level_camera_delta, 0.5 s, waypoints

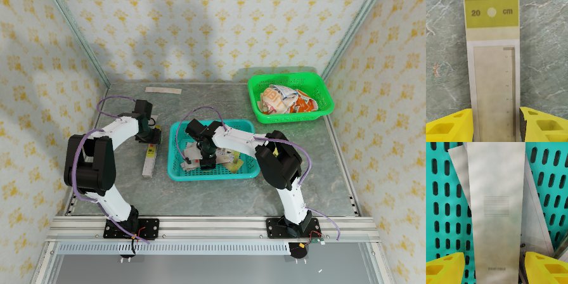R -31 828 376, -15 99 1, -16 -3 99, 50. L -265 815 477, 1 96 28, 100 1 -6, 34. Camera 855, 0 87 50, 100 0 0

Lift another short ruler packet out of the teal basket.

R498498502501500501499 L500501500500500500494
